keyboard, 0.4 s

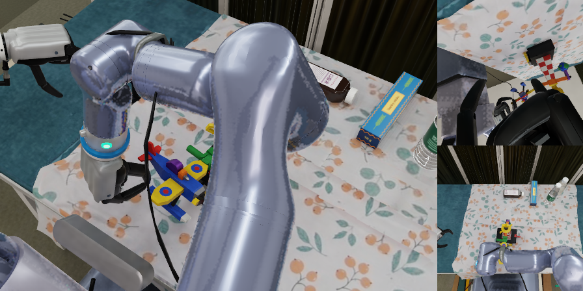R -117 652 378, 75 66 0, -64 73 -22, 0, tips -35 83 124, -35 109 130, -33 84 80, -50 84 71, -68 90 65. L -282 656 608, 55 66 -52, 81 -26 53, 62, tips 47 50 130, 50 130 139, 39 83 79, 54 84 68, 70 91 59. Camera 822, 0 82 57, 100 0 0

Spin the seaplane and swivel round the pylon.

R> d16 r1 s17 q1 L> z8
